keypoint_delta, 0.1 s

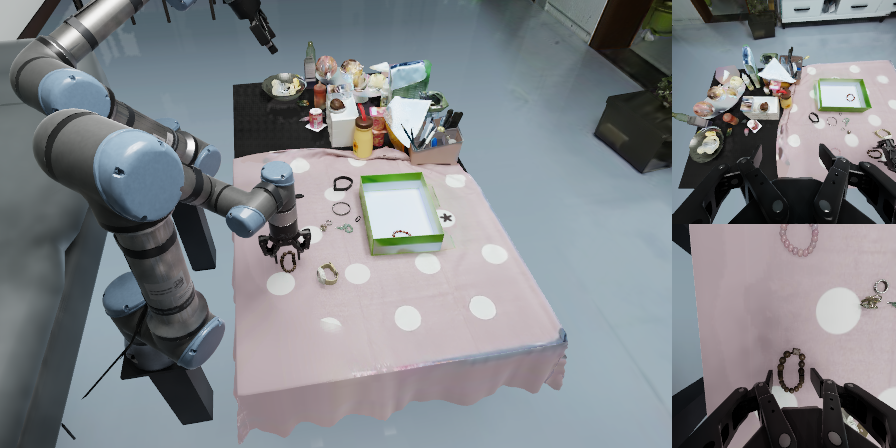R -137 972 793, 0 100 0, 98 0 19, 60. L -177 569 1252, 47 87 11, 16 4 -99, 88. Camera 996, 0 72 69, 100 0 0

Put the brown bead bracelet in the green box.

R500511499500500500500500500
